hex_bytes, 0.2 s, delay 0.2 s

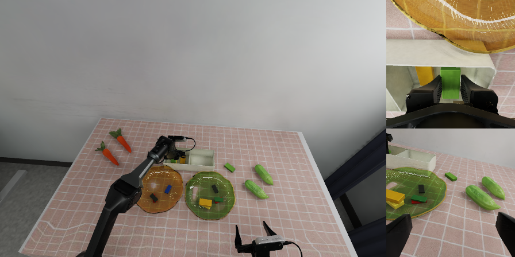R 245 770 204, -4 30 95, 98 -17 10, 100. L -86 852 575, 9 95 30, -99 6 8, 27. Camera 903, 2 73 68, 100 -3 0

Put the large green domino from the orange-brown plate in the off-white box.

80080080080080080000080880081080580D7FCC93
